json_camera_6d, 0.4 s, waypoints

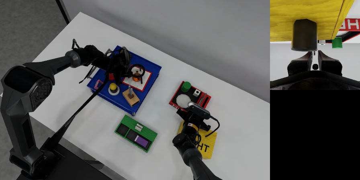R 276 89 772, 47 -46 75, -84 -50 22, 13. L -25 -73 793, 67 25 70, -8 -91 40, 6. Camera 835, 0 -39 -92
{"right": {"position": [0.276, 0.089, 0.772], "rotation": [-0.275, 0.734, 0.621, -0.836, -0.501, 0.222], "gripper": 0.013}, "left": {"position": [-0.025, -0.073, 0.793], "rotation": [-0.738, 0.322, 0.592, -0.080, -0.914, 0.398], "gripper": 0.006}}

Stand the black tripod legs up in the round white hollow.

{"right": {"position": [0.279, 0.088, 0.768], "rotation": [-0.275, 0.728, 0.628, -0.831, -0.508, 0.226], "gripper": 0.012}, "left": {"position": [-0.025, -0.073, 0.793], "rotation": [-0.739, 0.322, 0.592, -0.079, -0.914, 0.398], "gripper": 0.000}}
